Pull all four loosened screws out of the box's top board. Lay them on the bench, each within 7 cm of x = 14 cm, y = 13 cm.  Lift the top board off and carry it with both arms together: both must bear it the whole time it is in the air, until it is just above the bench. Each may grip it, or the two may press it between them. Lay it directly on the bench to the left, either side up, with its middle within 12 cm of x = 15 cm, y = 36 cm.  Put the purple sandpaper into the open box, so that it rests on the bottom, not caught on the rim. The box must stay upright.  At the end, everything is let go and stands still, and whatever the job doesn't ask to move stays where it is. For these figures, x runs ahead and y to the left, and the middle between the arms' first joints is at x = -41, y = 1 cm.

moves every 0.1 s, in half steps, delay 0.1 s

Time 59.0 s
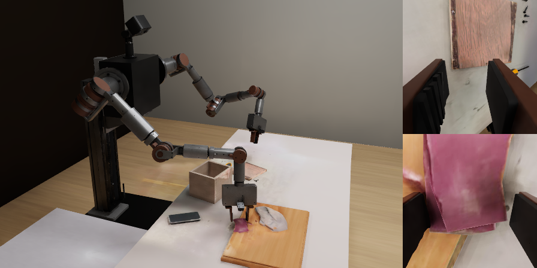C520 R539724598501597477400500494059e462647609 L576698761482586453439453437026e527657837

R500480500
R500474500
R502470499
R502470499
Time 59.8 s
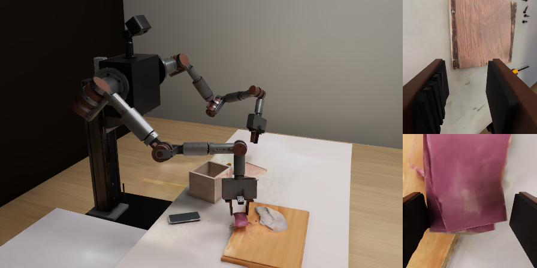C520 R539717599501597478400499495059e461646608 L576698761482586453439453437026e527657837

R495486510503496501490
R491472521505494502490
R483444540508488504490
R474420561511480507490
R470412575515476507490
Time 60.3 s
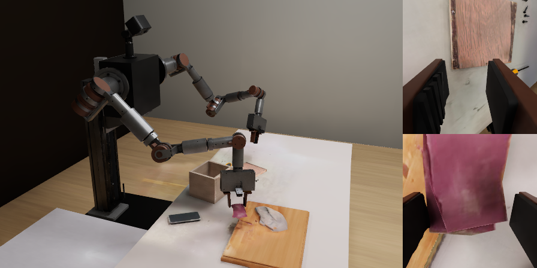C520 R536708606499598482401497487059e461647608 L576698761482586453439453437026e527657837

R467410583515476507490
R462416589515476507490
R463424597515474507490
R459434603521468509490
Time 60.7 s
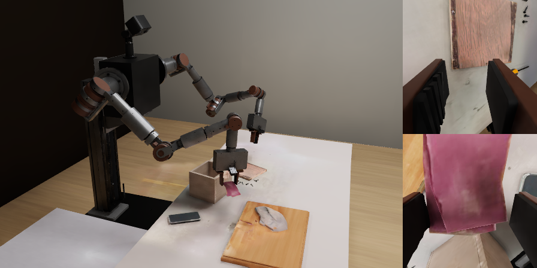C520 R528690623495600493405493469059e462646611 L576698761482586453439453437026e527657837

R457440608526462512490
R454452611526462514490
R451460616525462514490
R450470619525462514490
